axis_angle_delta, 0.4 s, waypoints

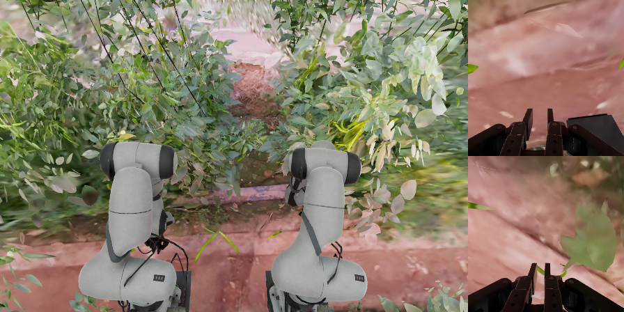R 377 -445 105, -35 -17 -92, 58 -81 -8, 13. L 210 337 145, -40 9 -91, -22 -98 0, 23. Camera -126 -11 1509, 54 -2 -84, -1 -100 2

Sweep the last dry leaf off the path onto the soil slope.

right position: -11.4 -11.8 -4.1; rotation: 0.54 -0.38 0.76 25.3; gripper: 1.3
left position: 0.0 0.0 0.0; rotation: 0.23 0.33 -0.92 0.1; gripper: 2.2
